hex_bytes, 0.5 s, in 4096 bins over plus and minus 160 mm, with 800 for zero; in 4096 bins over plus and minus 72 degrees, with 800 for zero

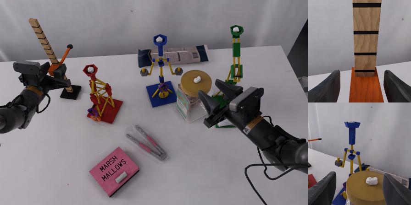R 127 497 388, -59 2 81, 81 0 59, 54. L -345 561 546, 17 17 97, 98 0 -18, 47. Camera 707, -3 82 58, 100 4 0

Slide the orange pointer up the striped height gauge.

8008008008008008007B08038088028078027FDAF9
